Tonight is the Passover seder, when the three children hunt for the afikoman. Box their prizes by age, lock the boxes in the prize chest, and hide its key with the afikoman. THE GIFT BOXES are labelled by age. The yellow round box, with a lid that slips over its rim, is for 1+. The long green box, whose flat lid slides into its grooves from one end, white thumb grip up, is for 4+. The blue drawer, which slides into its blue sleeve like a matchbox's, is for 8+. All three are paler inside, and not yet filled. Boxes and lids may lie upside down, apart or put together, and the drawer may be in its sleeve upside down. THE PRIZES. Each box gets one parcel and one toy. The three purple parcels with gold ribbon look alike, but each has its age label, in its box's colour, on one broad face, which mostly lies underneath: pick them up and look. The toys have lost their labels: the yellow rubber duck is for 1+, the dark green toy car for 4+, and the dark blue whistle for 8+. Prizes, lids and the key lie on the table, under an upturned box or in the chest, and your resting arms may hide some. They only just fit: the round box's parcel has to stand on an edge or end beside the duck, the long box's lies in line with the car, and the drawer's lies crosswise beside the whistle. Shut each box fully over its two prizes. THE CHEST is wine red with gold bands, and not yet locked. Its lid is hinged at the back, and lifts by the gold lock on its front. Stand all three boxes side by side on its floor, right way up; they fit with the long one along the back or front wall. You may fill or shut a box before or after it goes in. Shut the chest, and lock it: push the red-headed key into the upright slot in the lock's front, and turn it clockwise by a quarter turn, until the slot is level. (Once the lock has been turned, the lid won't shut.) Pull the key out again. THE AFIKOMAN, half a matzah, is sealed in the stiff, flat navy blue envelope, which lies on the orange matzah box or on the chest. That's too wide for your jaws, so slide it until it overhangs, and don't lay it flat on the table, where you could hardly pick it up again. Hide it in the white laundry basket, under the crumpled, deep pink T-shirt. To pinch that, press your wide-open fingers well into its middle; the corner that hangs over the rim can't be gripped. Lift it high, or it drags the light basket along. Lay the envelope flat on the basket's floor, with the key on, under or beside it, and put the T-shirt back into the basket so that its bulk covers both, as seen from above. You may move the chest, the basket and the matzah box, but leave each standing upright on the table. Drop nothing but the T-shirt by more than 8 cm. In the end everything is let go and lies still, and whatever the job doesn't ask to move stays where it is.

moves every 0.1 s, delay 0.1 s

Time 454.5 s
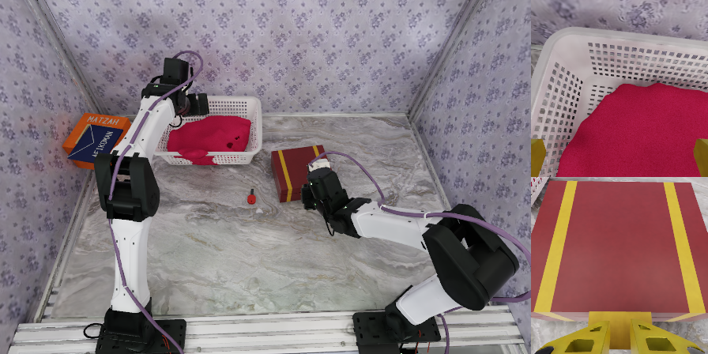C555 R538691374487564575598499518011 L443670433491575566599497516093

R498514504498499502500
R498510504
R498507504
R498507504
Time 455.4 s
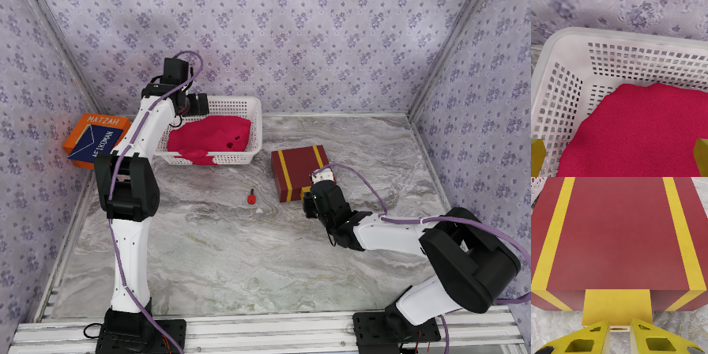C555 R540694369486559579598500518011 L443670433491575566599497516093

R502483474514500504500
R500481489512501504500
R499483498509502504500
R499485505507502504500
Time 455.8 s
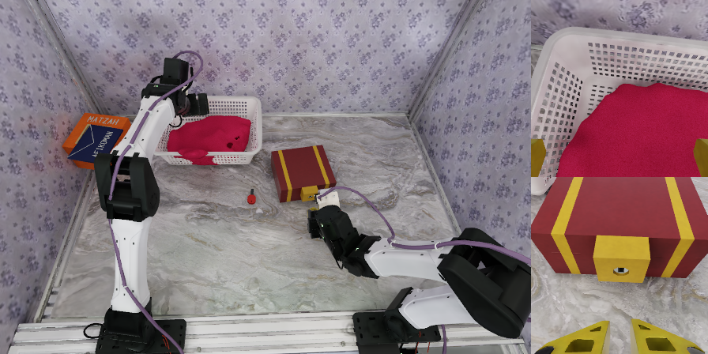C555 R541695359484553583598498520011 L443670433491575566599497516093

R499487505505502503500
R499489504504501503500
R499489503504501502500
R499490503504501502500
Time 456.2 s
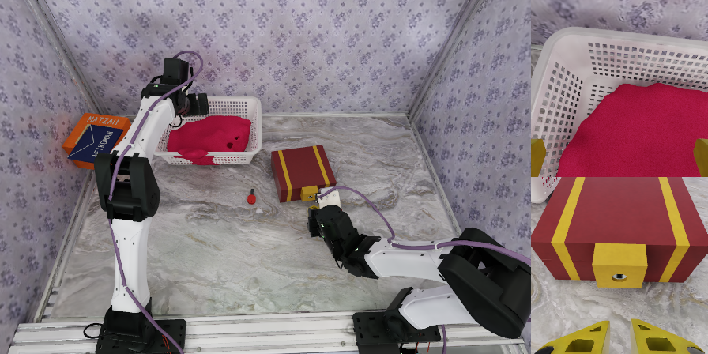C555 R541693359484551584598499519011 L443670433491575566599497516093

R499492502503501502500
R499496501
hold
hold
